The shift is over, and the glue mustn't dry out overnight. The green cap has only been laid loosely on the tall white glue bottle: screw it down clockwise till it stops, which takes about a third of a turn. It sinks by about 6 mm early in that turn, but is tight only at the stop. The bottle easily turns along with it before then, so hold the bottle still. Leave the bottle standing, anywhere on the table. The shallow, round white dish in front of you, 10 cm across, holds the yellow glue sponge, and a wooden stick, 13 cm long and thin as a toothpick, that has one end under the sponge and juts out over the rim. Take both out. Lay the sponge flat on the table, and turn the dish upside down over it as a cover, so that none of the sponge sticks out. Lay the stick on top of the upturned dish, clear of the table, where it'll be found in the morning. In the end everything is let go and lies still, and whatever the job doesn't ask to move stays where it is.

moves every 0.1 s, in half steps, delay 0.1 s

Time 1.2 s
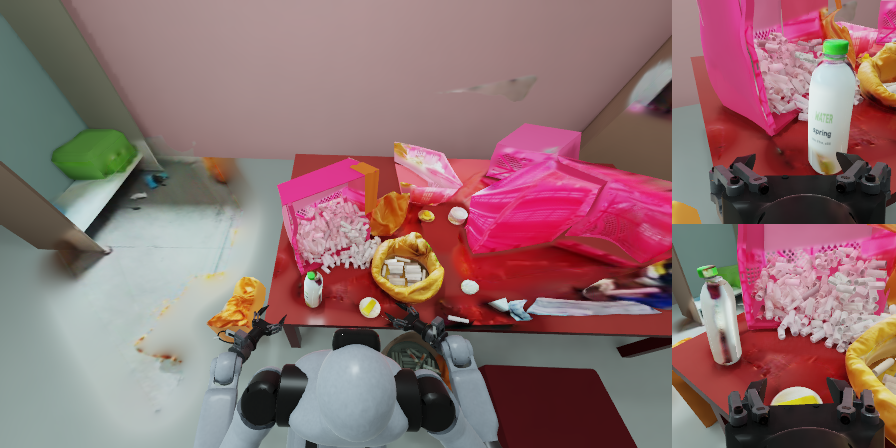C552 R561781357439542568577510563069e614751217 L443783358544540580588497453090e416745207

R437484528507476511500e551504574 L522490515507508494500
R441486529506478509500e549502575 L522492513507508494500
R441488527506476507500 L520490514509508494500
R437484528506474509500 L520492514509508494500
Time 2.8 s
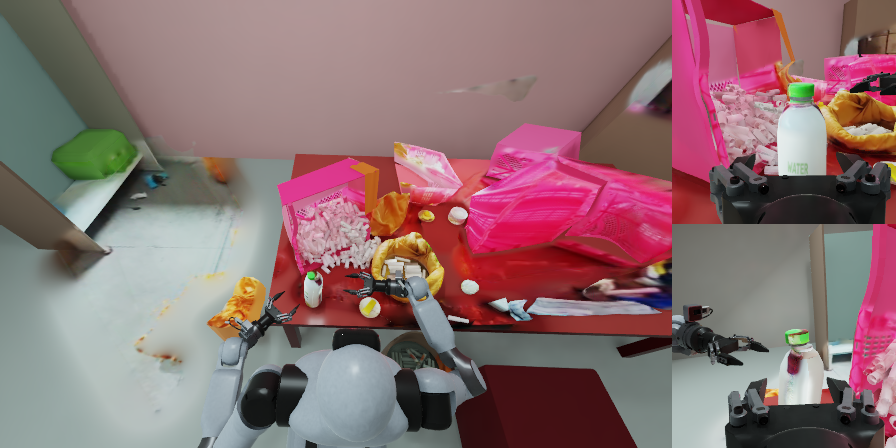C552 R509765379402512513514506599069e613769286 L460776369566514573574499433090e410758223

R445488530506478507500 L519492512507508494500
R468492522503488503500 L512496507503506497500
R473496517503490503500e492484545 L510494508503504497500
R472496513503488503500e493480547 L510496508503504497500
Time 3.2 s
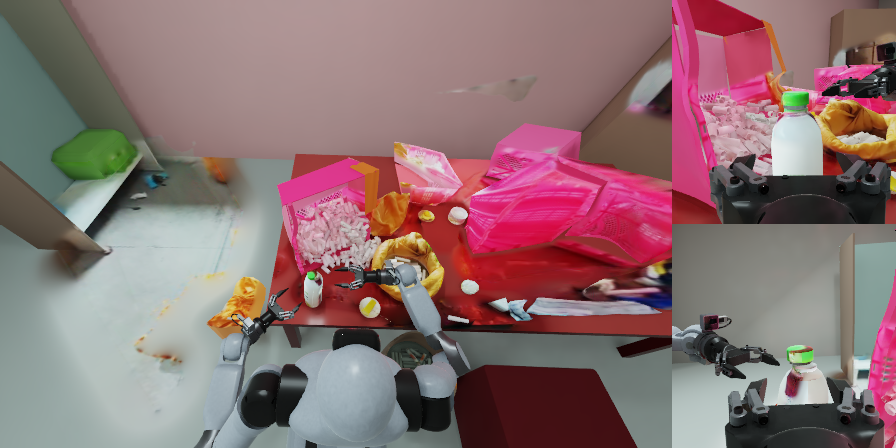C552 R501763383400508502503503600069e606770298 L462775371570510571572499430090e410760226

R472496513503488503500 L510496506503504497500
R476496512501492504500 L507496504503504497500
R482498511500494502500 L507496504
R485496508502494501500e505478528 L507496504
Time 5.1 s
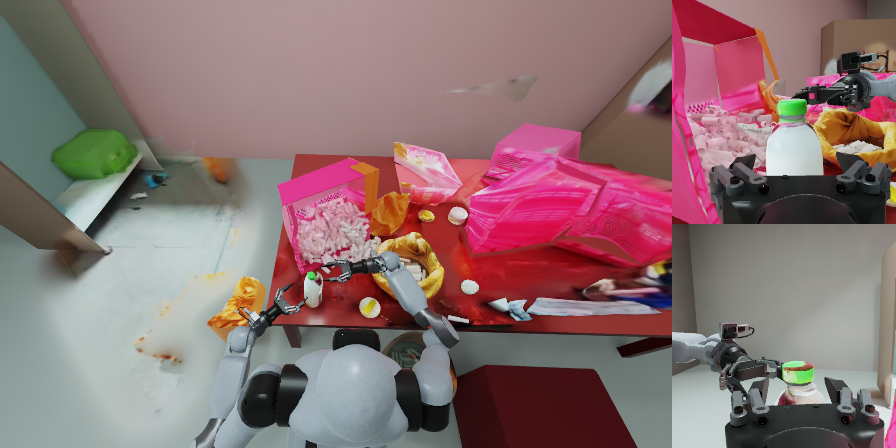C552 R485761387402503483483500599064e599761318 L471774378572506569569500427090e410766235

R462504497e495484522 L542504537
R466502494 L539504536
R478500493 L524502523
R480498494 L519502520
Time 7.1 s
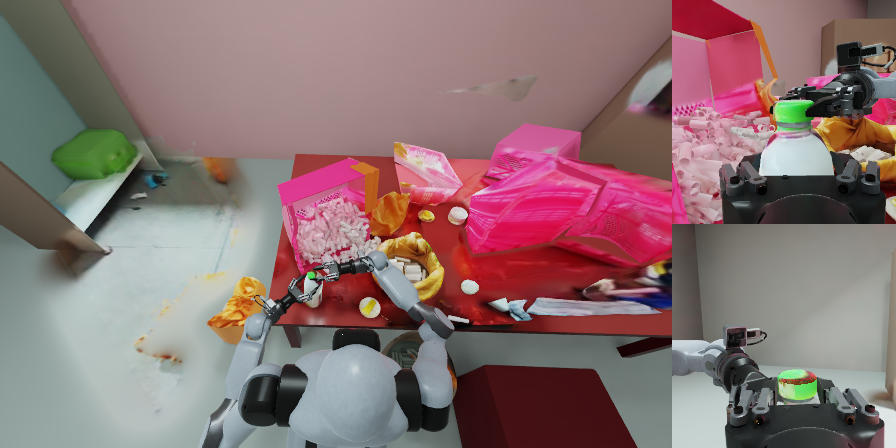C552 R475762385402504482482500598042e597758322 L482775388573506569569500427077e413773247

R500500502500510500504
R500502502500520500500
R500502502500526500500
R502502500500532500500e545520440
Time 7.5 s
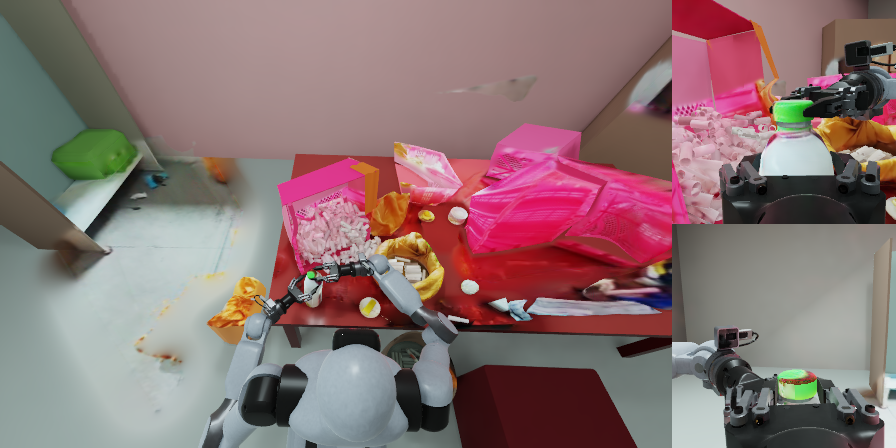C552 R475762386400503491491500600042e600760318 L482775389572506569569500427077e413773247

R502502500500538500500
R502504500500540500500
R502504500500540500500
R502504500500540500500
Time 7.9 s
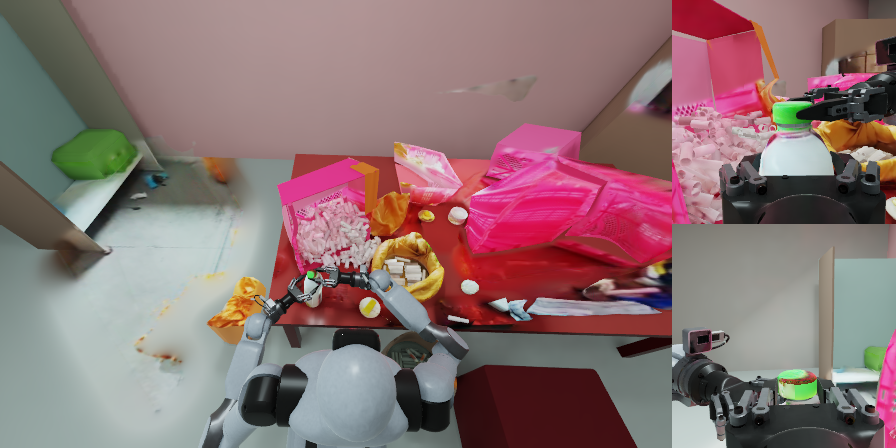C552 R475763387402503519519500598042e607765305 L482775389572506569569500427077e413773247

R504502499500540500500
R504502499500540500500
R504500499500540500500e482538434
R504498499500540500500e470542435
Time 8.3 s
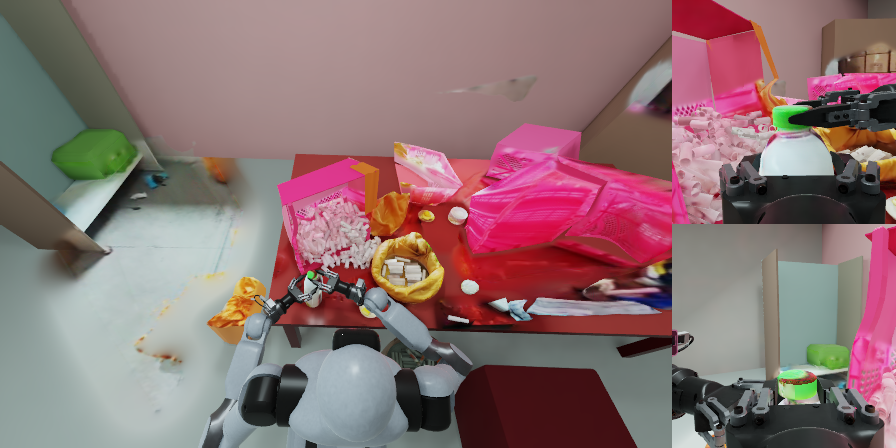C552 R475764388413503550550499587042e607772291 L482775389573506569569500427077e413773247

R504498499498540500500
R502498500498540500500
R502498500500540502500
R501500498500534502500
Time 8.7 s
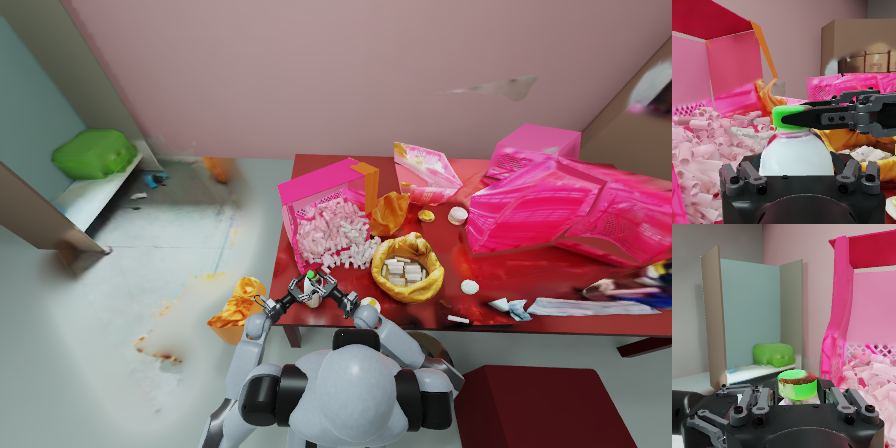C552 R476764389429504570570499571042e600779281 L482775388573506569569500427077e413773247

R501500498498530500500
R501500498498522500500
R500500498500514500500
R500500498500506500527
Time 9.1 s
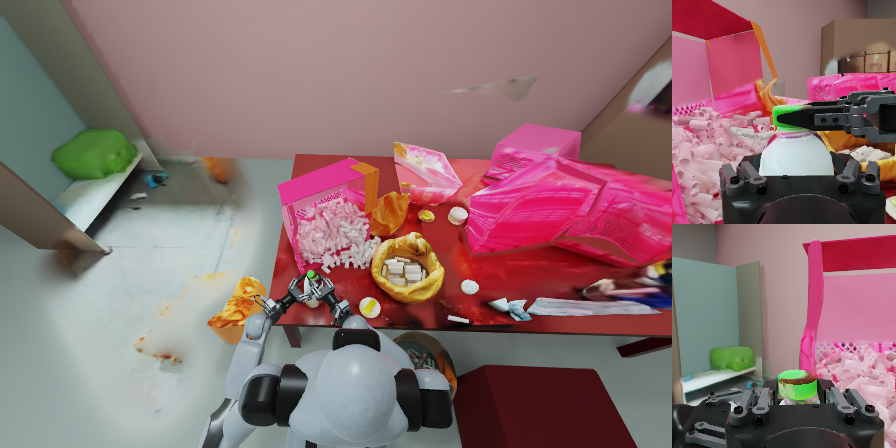C552 R477763389445504583583500556042e591784276 L482775388573506568569500427077e413773247

R500500498500502500527
R501502498500500500520
R500502498500500500506
hold
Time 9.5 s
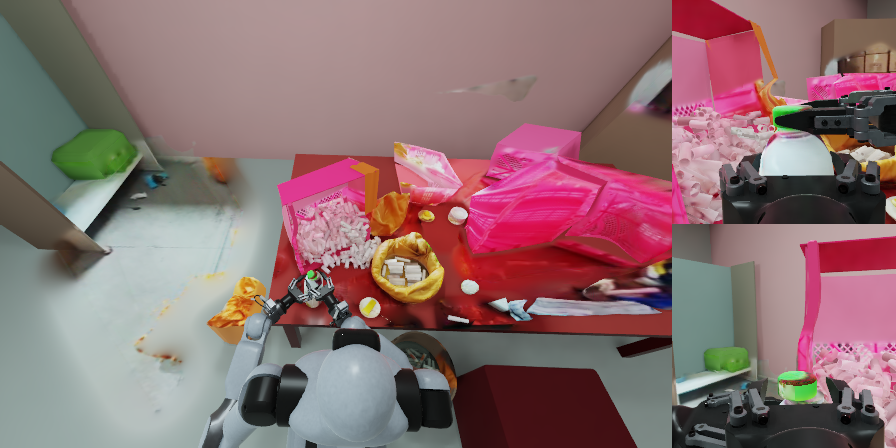C552 R477763389445503584584500555068e592783276 L482775388573506568569500427077e413773247

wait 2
R500500498500484500500
R497500497500466500500
R511496510502464500500
R509494510502464500500e548470538
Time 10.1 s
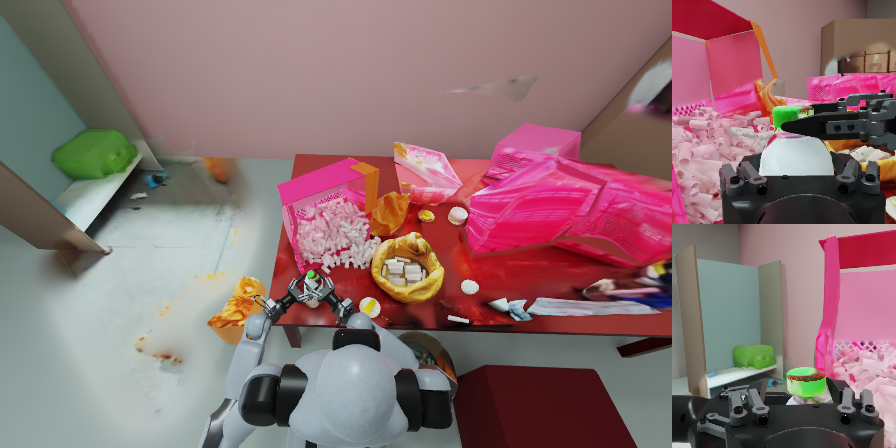C552 R475764387432504573573501568068e597780279 L482775388573506568569500427077e413773247

R506498509501462498500
R509498510502464500500
R509498512502464500500
R506500509501464498500
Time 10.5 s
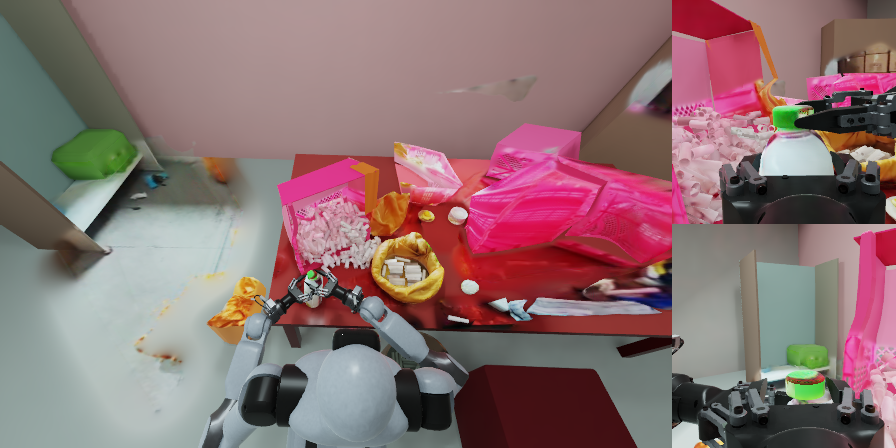C552 R474764386413503550550501587068e606774288 L482775388573506568569500427077e413773247

R509500512501464498500
R507500511500462500500
R505504511500464500500e482480564
R502502510500464498500e473482566
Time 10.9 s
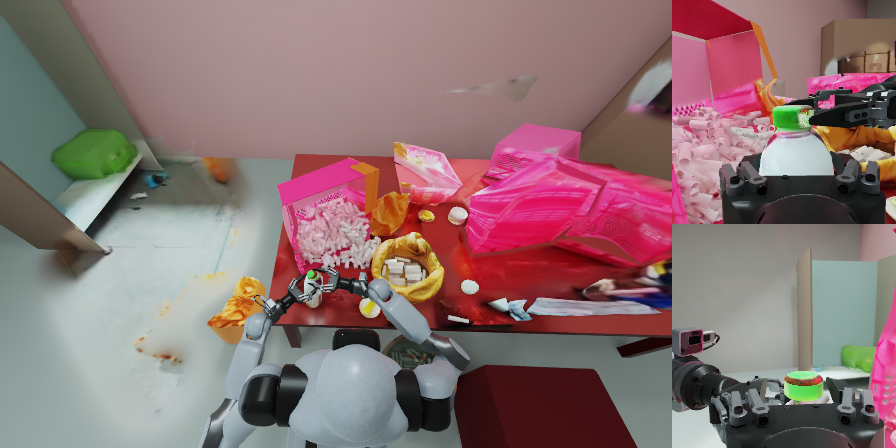C552 R475763385402503520520500598068e606768302 L482775388573506568569500427077e413773247

R504500509500462500500
R505498511502464500500
R502504510500464498500
R502500508500462500500
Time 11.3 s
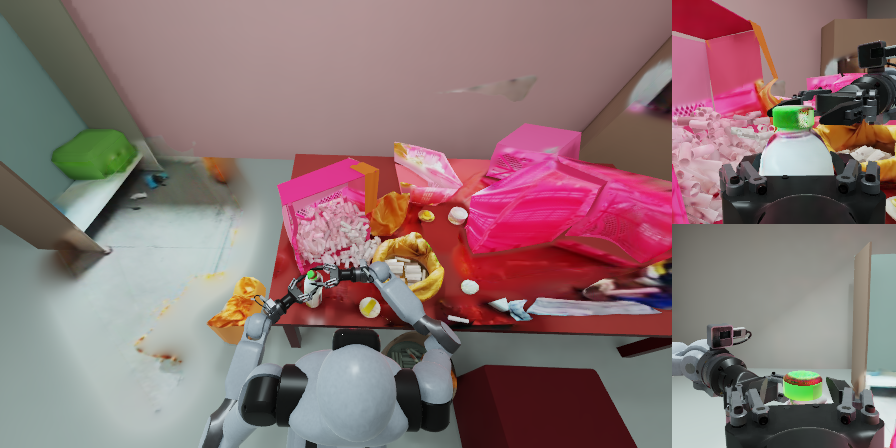C552 R475763384401503490490500600068e600763315 L482775388573506568569500427077e413773247

R501502512500480500494
R501504514500498498494
R501502504498500499488
R500498502500500500488
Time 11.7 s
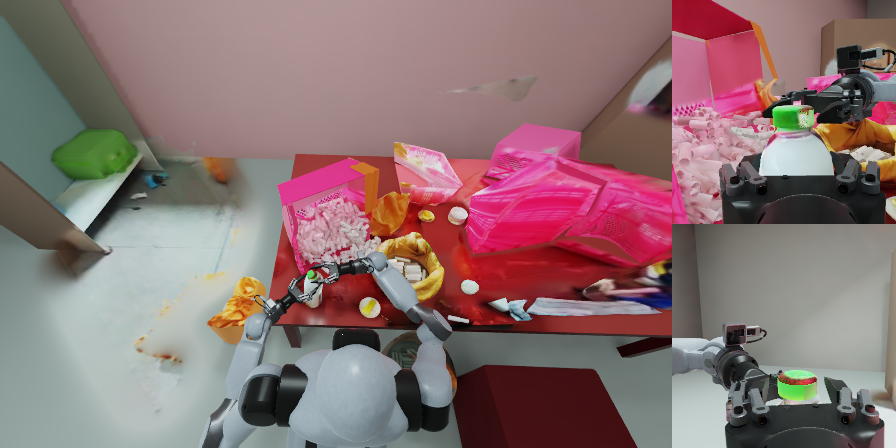C552 R475764385402504482482500598061e595760322 L482775388573506568569500427077e413773247

R500498500500500500488
R500498500500500500488
R500498500500500500488
R500500500500500500488
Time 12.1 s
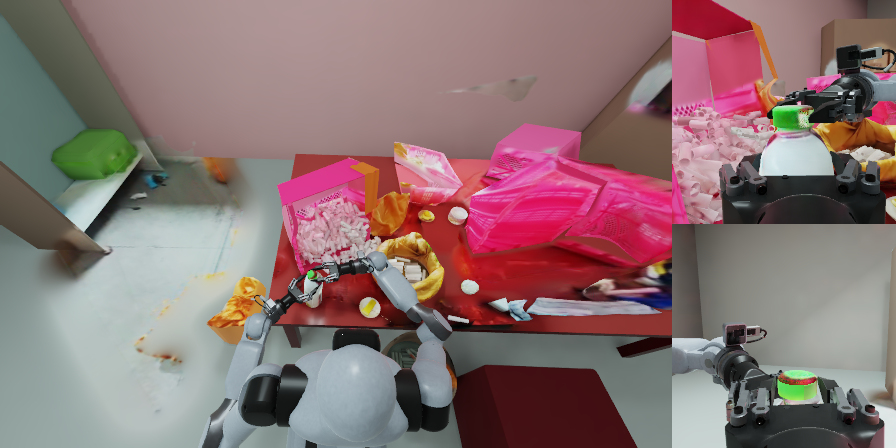C552 R475764385402504482482500598047e595760322 L482775388573506568569500427077e413773247

R500500500500500500488
R500500500500500500488
R500500500500500500494
R500500500500500500494
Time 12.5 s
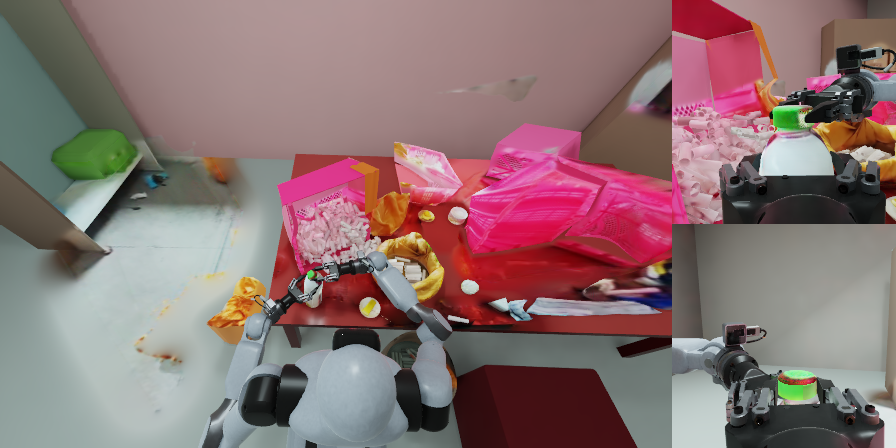C552 R475764385402504482482500598042e595760322 L482775388573506568569500427077e413773247

R500500500500504500494
R500500502500510500504
R500500502500518500500
R500500502500526500500
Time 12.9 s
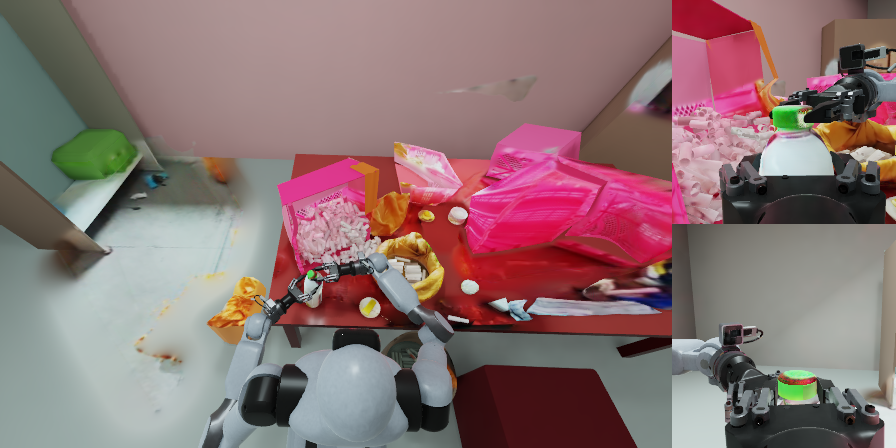C552 R475764386401504488488500599042e598762318 L482775388572506569569500427077e413773247

R502498500500534500500
R502498501500540500500
R502498500502540500500
R502498500502540500500
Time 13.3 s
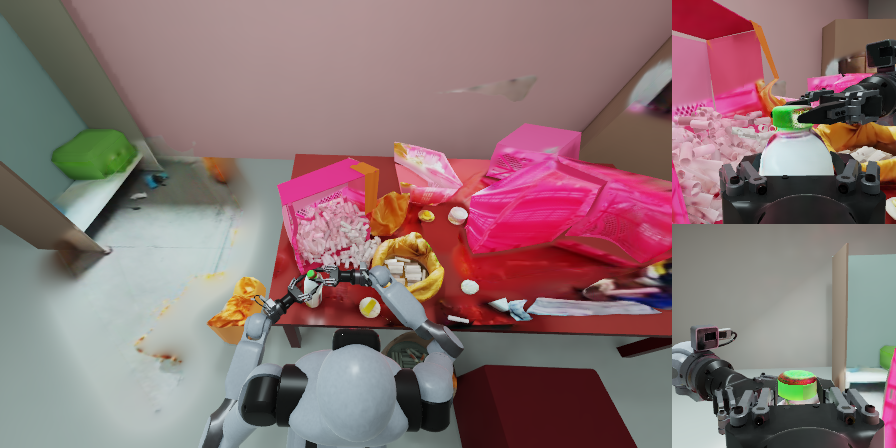C552 R475764387401504512512500599042e604766307 L482775389572506569569500427077e413773247

R502498500500540500500
R504498499500540500500
R504498499500540500500
R504498499500540502500
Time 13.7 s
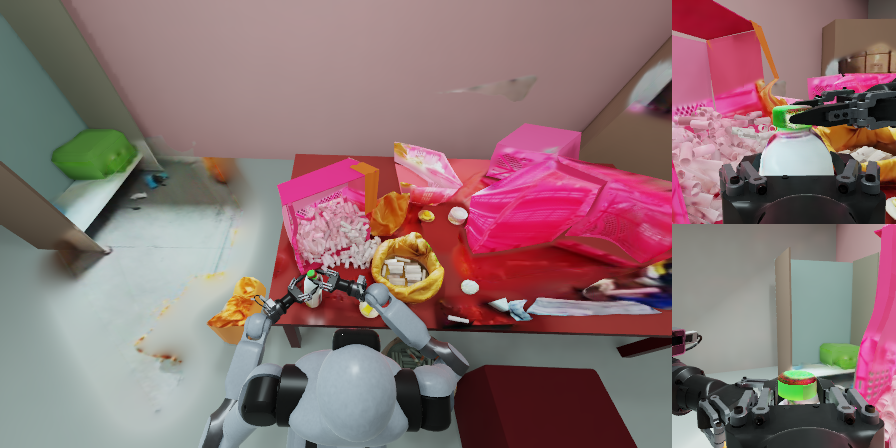C552 R475763388410504543543500590042e605773292 L482775388573506569569500427077e413773247

R502498500500540502500
R502500500500540500500
R502500500500540500500
R504500499498540500500
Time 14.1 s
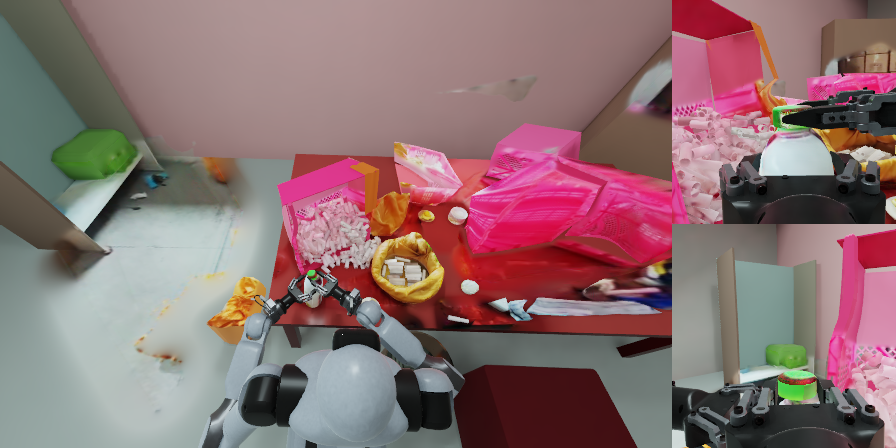C552 R476763389424503565565499576042e601778282 L482775388573506569569500427077e413773247

R501500498498534500500
R501500498500530500500e443528458
R501500498500522502500e456520470
R501500498499514502500
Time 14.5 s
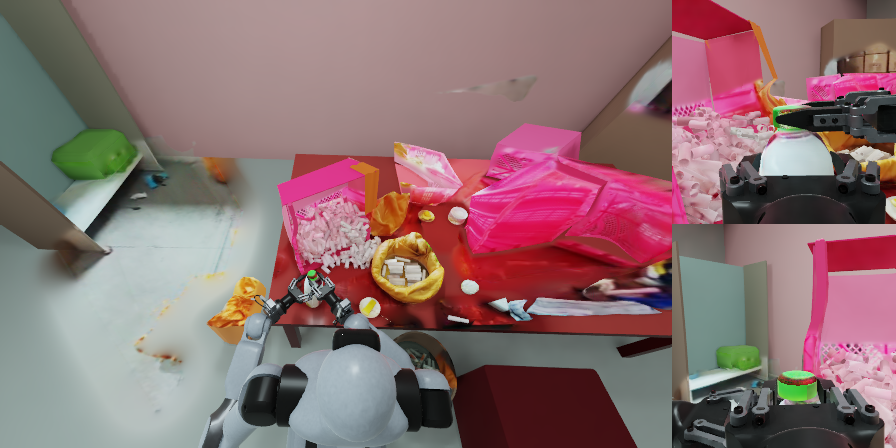C552 R477763389443503582582499557043e590784274 L482775388573506568568500427077e413773247

R500500498500506500500
hold
hold
hold
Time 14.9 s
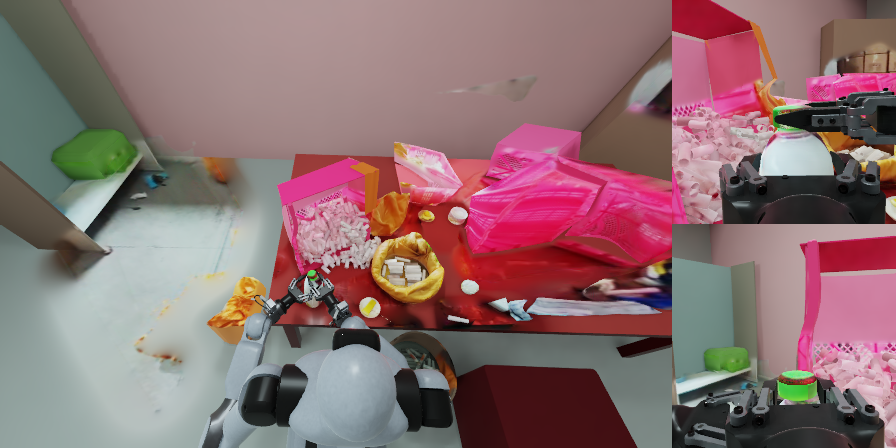C552 R477763389445503584584500555043e588785272 L482775388573506568568500427077e413773247

R500500498500500500527 L499500502500500500514
R500500498500500500527 L499500502500500500513
R501500498500500500520 L500500500500500500510
R502498500500500500506
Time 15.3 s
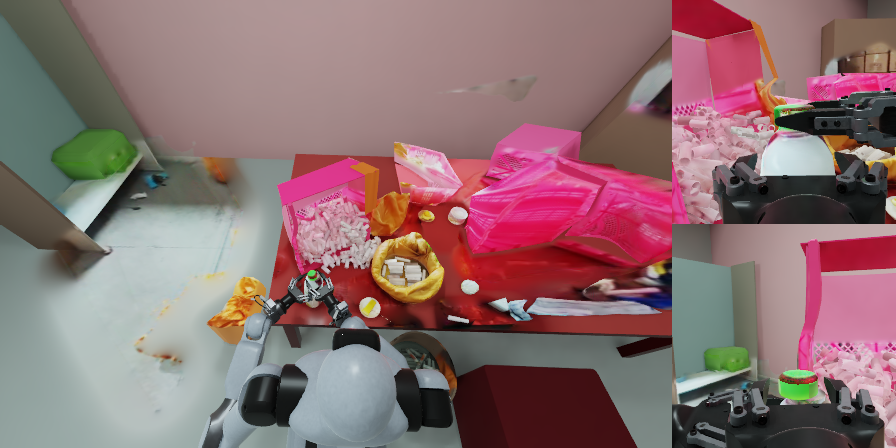C552 R477764389445503583583500555068e588785272 L482775388573506569569500427089e413773247

hold
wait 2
R519498475 L479496480
R533498451 L458496461
R529498456 L459500465
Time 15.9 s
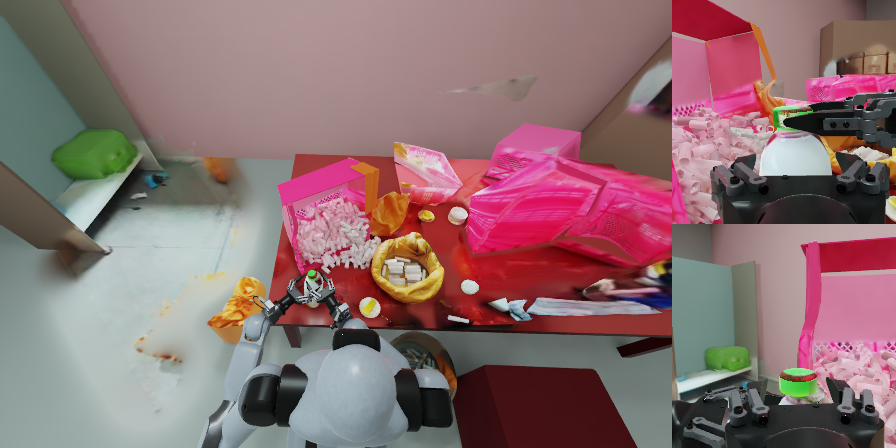C552 R480764384445504583583499555068e592784269 L478774385573505568568500427089e412771243

R537504464498500499500 L462500462
R551510463493498498500 L458494455499500502500
R548512468493498498500 L462498460
R550514476493496496494 L488492460492504510494
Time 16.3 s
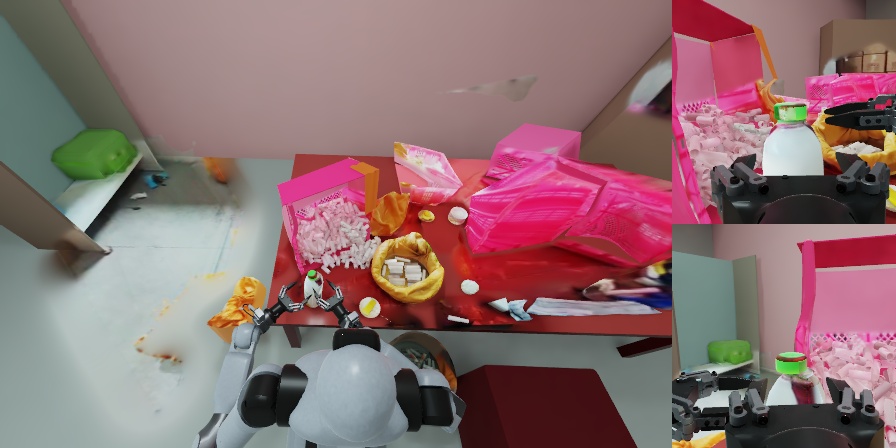C552 R488766377444508583583500556068e602779261 L471774377573507568568500427089e408765235

R558522476490496494494 L507490453486508518494
R563522481492496492488e554462460 L517482453488510519488
R561524479490496494488e550458461 L525486459488508519488
R566528482488496493488 L532492463486508520488
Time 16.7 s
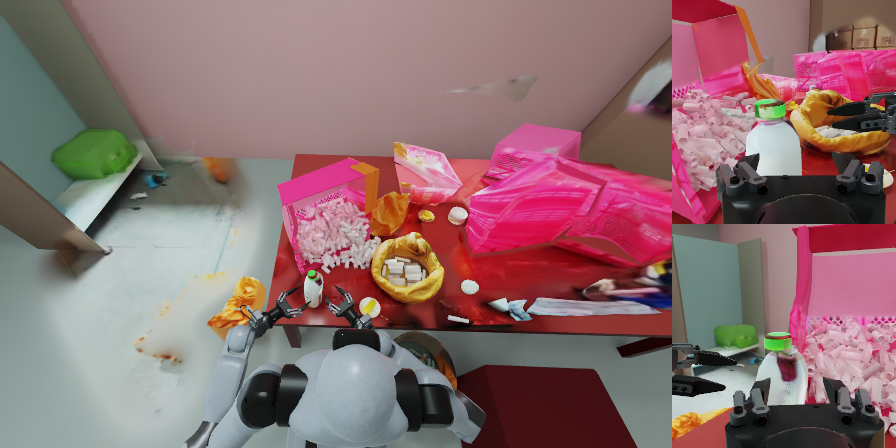C552 R498770372442515580581500559059e611773255 L473773369575521563565500424079e404759232

R565528480488496493488 L539490464486510520488
R543514490495498495488 L523492478493506512488
R542516488495496495488 L534504488496504509488
R554524485490494494488 L551524488491502513489
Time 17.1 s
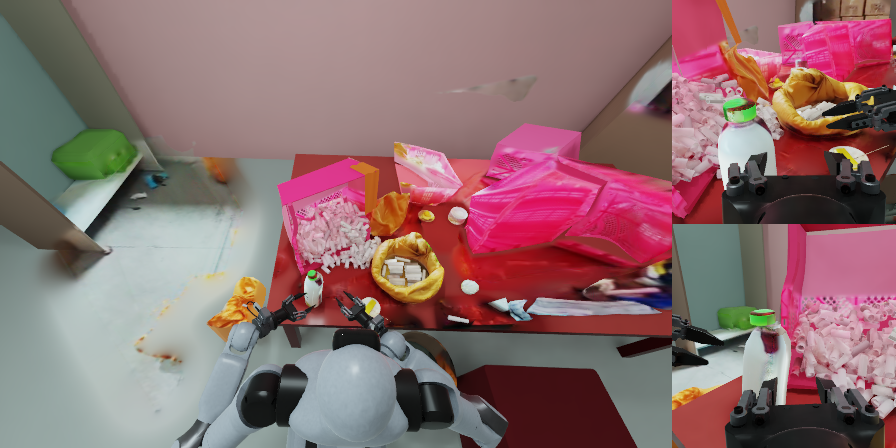C552 R509776369440523577579501561043e622763250 L479772363574534557561500421063e398755233

R569530486487496491488e545438475 L568524482491506513493
R547518489492498494488e526460479 L550514486496506507500e475494535
R547520489492498494490 L548520493497502505500e480498536
R555526483490496494494 L554532495496500507500
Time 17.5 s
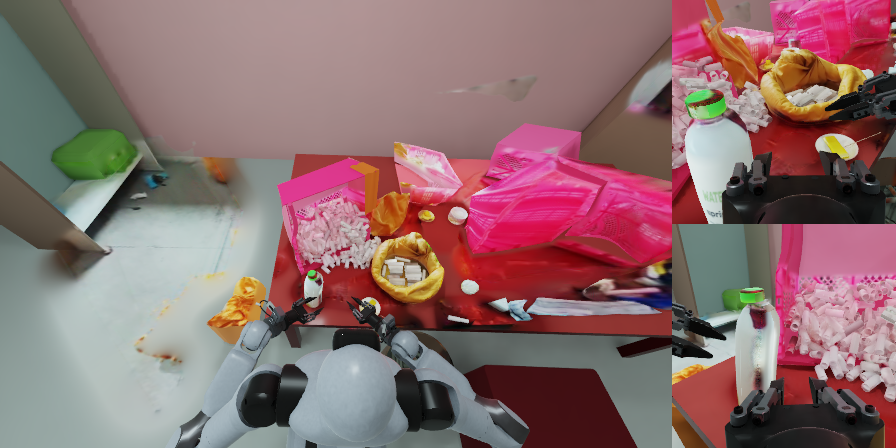C552 R520781365439533572577503564026e631751247 L490778361572543554560500420055e396756240

R566530484490496492500 L566536492495502505500
R549524490492496494500 L549522497
R549524490492496494500 L545526499497502503500e497514540
R558528486488496493500 L548538505e501520547
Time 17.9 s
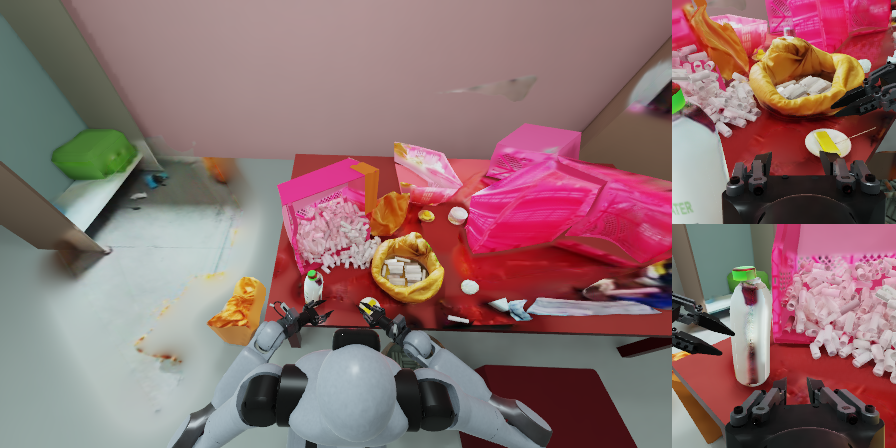C552 R529786362438539568575503566024e637739246 L500783361571547553560500420055e397760246

R569534486487496491500 L560542502497500503500
R549522490492496494500e516452498 L543532500
R549524488492496492500e514452499 L546528501498500500500e514522532
R558528486490496492500 L549538507499500504500e518526539
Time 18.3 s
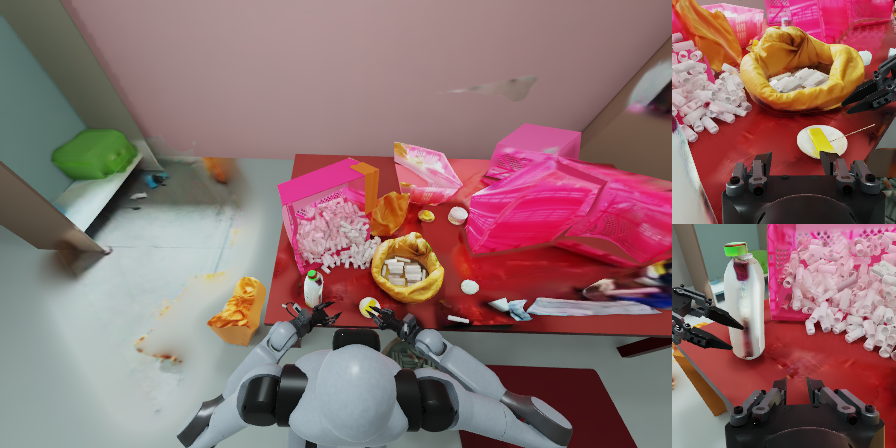C552 R541792358437548562572505569024e643724247 L510791362569549553560500420055e400766253

R569532486489496490500 L560546502497500503500
R551526490492498494500 L544532502
R549524488490496494500 L542532502498500500500e521522528
R558528484488496493500 L547538507499498504500e527524535
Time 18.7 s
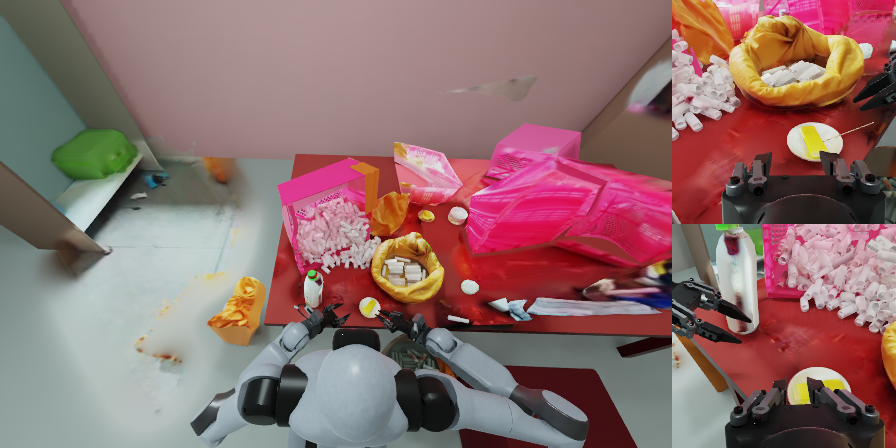C552 R551797355437555556570507571024e645714248 L520798362568551552561500421055e406771259

R569532488489496490500 L558544502
R551524492492498494500 L544532502
R546520495495500495500 L533528502497500503500
R539516493495498495500 L530524505
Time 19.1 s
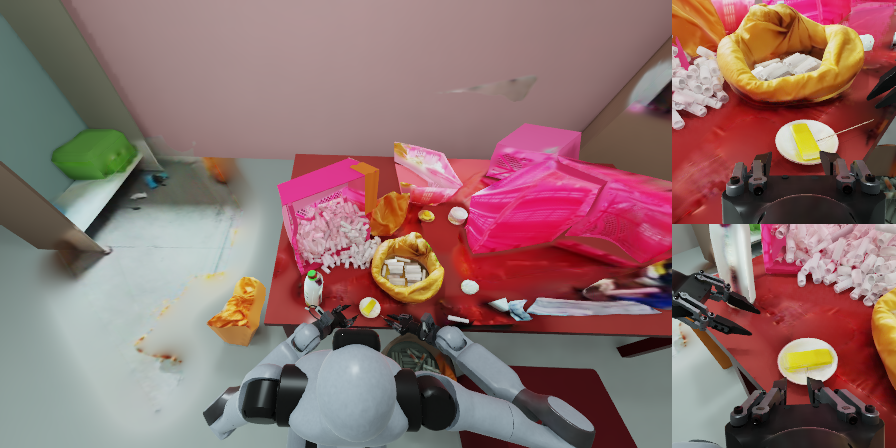C552 R561802352439561551568508573024e645712245 L528804362567553552561500421055e411775263

R540518495493500496500 L532522505e514510525
R530512497495500497500 L523520503e504504526
R526510496497500497500 L519516502
R522508497497498497500 L515512503
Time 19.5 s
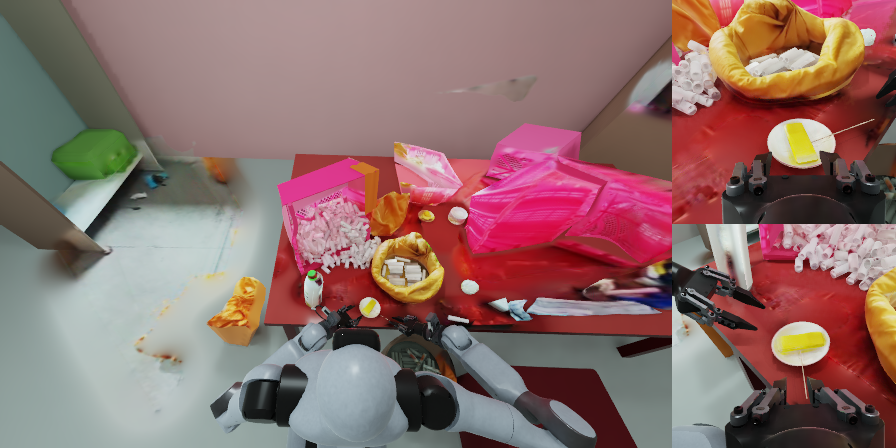C552 R567805350440565547567509573024e644713243 L534808363567554551561500421055e414778267

R516506500 L511510503499498502500
R515506501 L509508504
R514506499498500499500 L511506502e493496522
R514506499 L509508502e488494526
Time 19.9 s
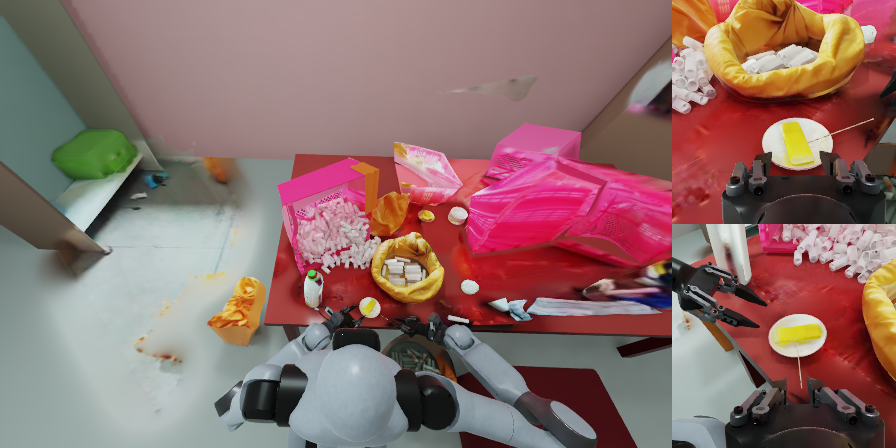C552 R570806350440566546567510574024e644713242 L536810363566554552562499421055e416779268

R514506499498500499500 L509508502
R510504500 L506508501
R507502502 L502504501
Le494496510
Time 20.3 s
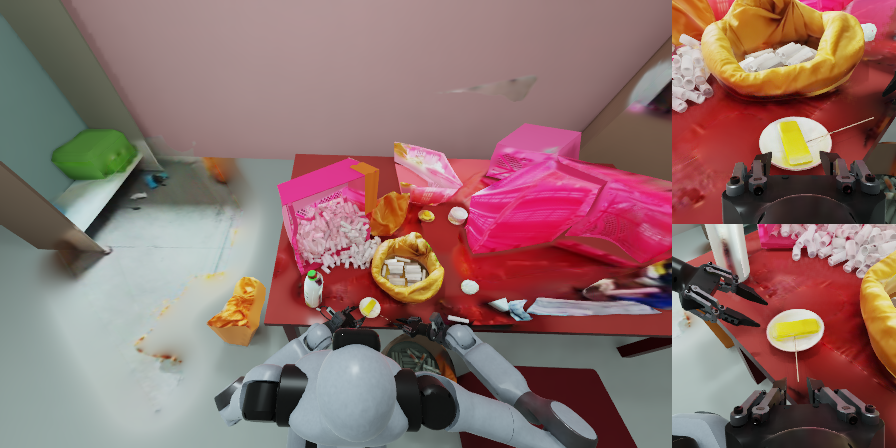C552 R571807349440567545567511574024e644712242 L537811363566555551562500421055e415778271

Le494496510
hold
hold
hold
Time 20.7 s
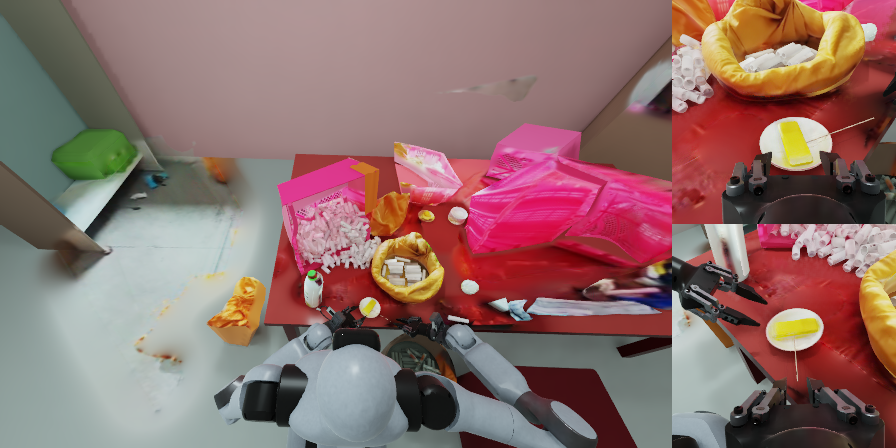C552 R572807350440567544567511574024e645711245 L537811363566555552562500421055e415778272

hold
R491510506
R483520514502498500500
R479526513
R480530511
R480532509499498496500
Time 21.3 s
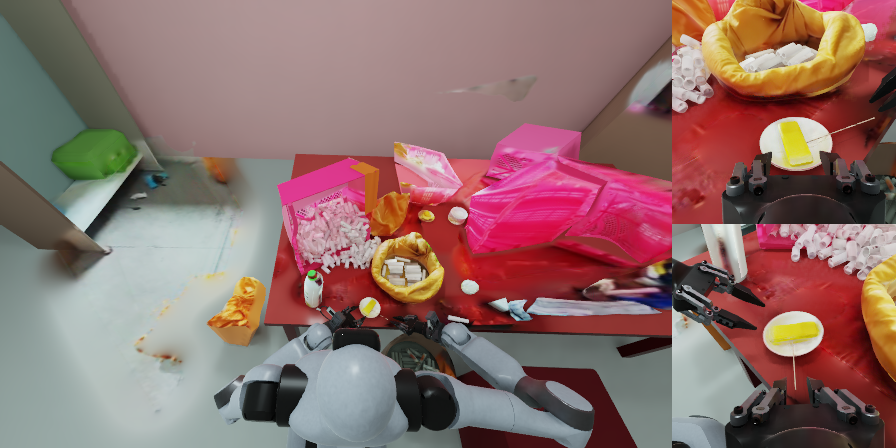C552 R567810354440565546567510574024e647703260 L537811363566555552562500421055e414778272

R482536504497496495500
R478534503
R478530511500498498500
R487518505502498500494
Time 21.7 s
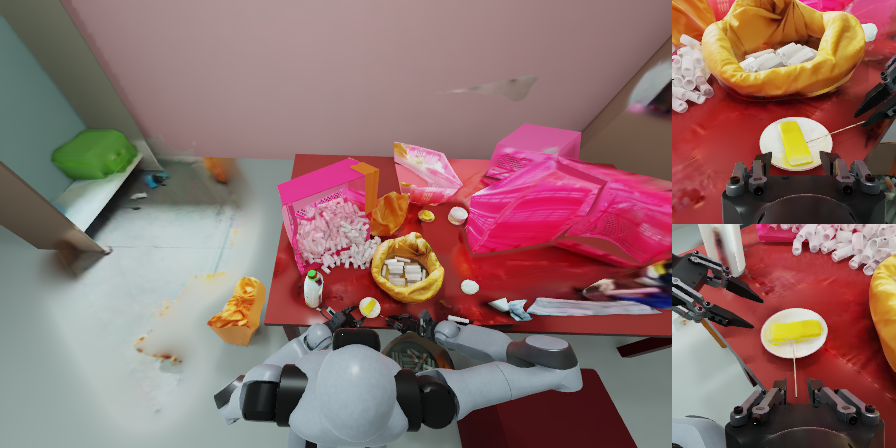C552 R564816356441567545566509575024e646693282 L537811363566555552562500421055e414778272

R494506499500498500494
R502504500500500500488
R500500502500500500490
R500500500500500500491
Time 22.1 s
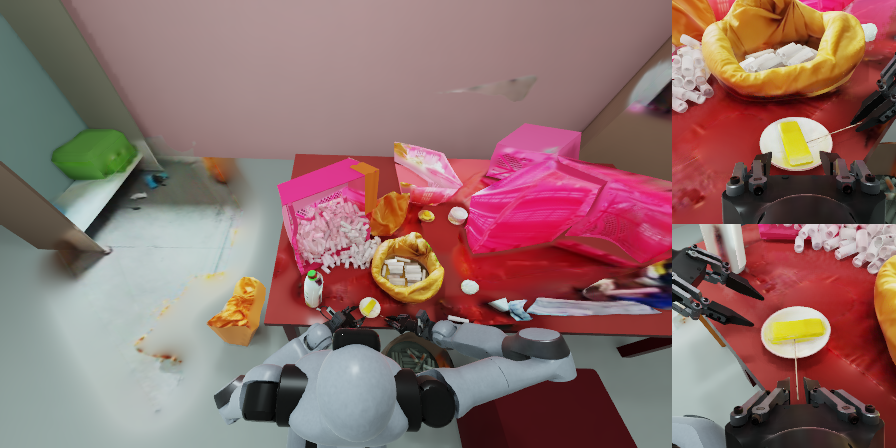C552 R563818356440567545565508575013e645693287 L537811363566555552562500421055e414778272

R500500500500500500494
R500500500500500500495
hold
hold
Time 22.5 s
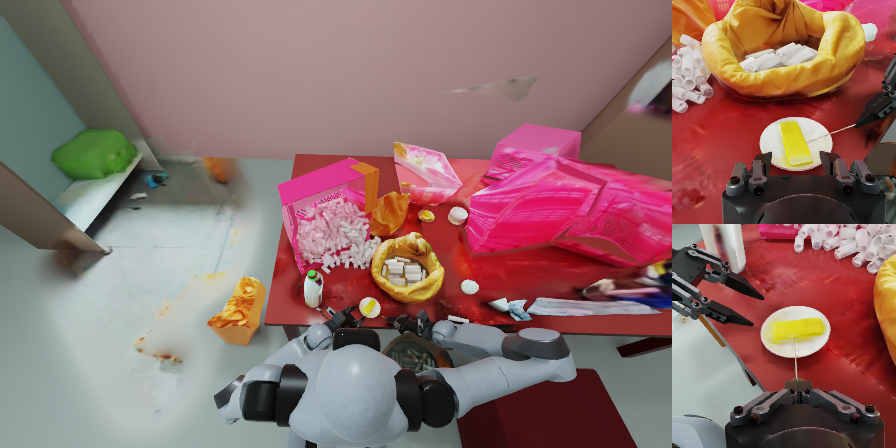C552 R563818356440567544565508575001e645693286 L537811363566555552562500421055e414778272

hold
hold
R514494488
R526490479
R532490472
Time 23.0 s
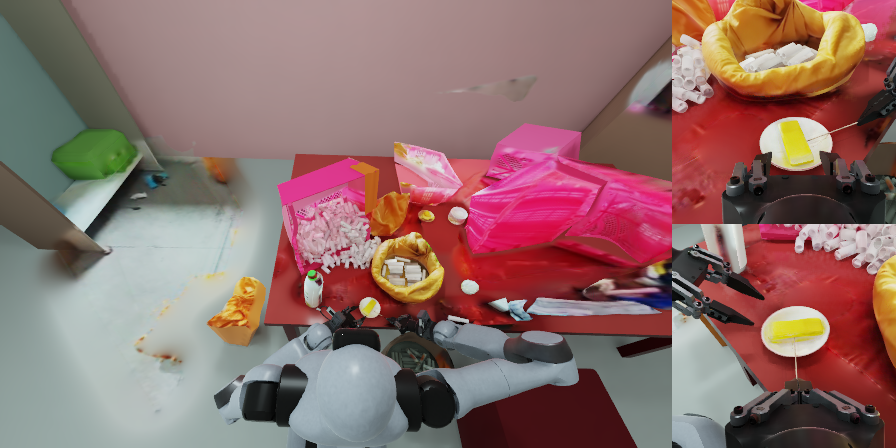C552 R566817354440567544565508575001e646693280 L537811363566555552562500421055e414778272

R532490472
R531482474
R528472479e482608315
R526460481e472632291
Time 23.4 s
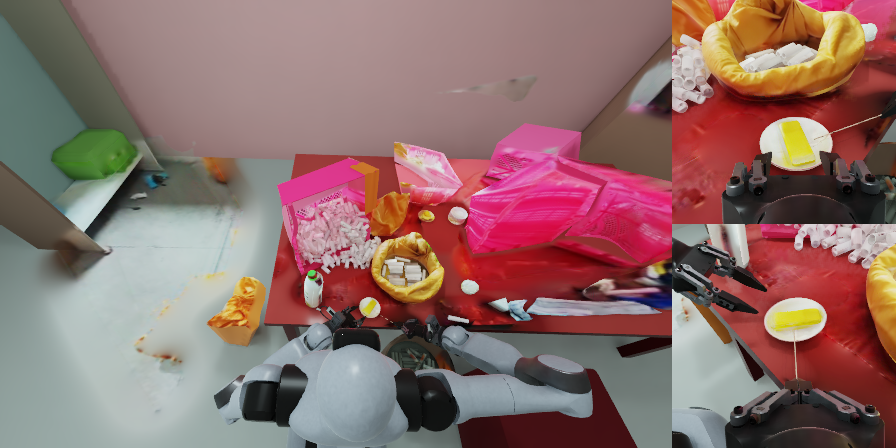C552 R572814350441567545565507575001e648694266 L537811363566555552562500421055e414778272

R516448480e463658270
R503454485e464660291
R500466490e464664307
R496478493e466668323
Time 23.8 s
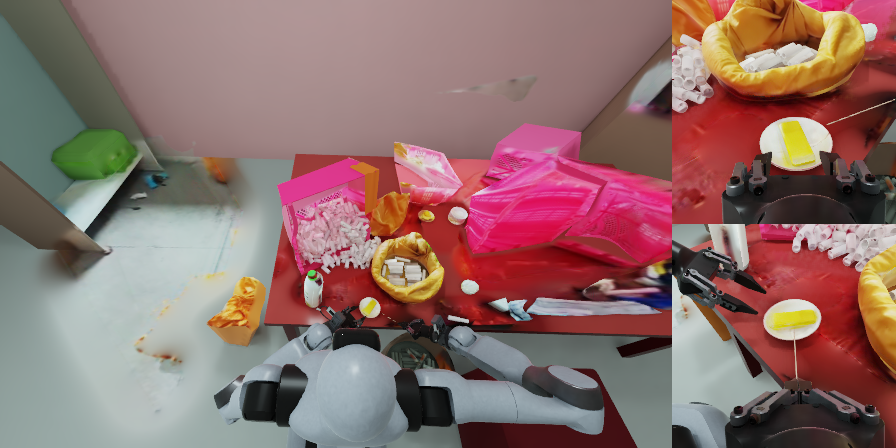C552 R575809348441568544566507575001e647692260 L537811363566555552562500421055e414778272

R493486498e466666342
R489492498e468660358
R490494500e469650372
R488496501e471640388
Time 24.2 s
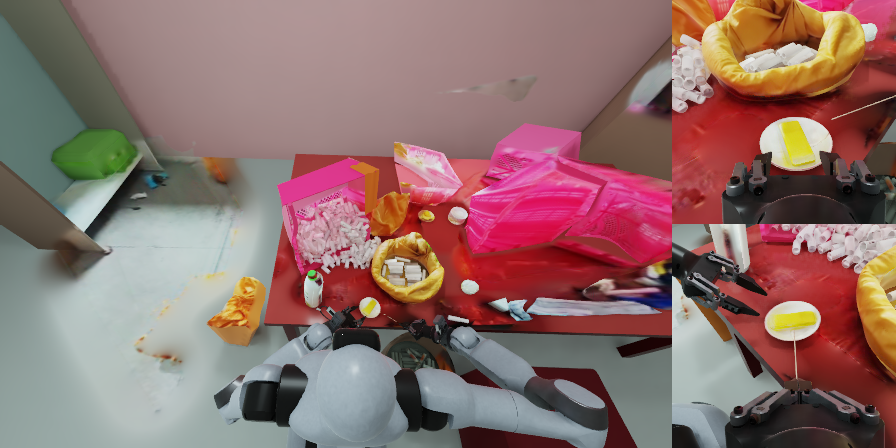C552 R576807347442568544566507575001e646698250 L537811363566555552562500421055e414778272

R484498504e471626404
R477496508e476612428
R468496512502500508500e482586459
R472496511501498506500e491548488
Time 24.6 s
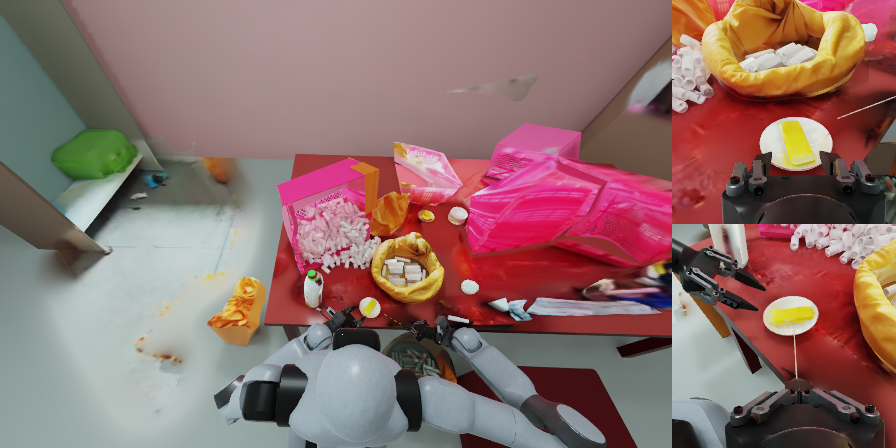C552 R577808346442568544566508575001e644708240 L537811363566555552562500421055e414778272

R488498503
hold
hold
hold
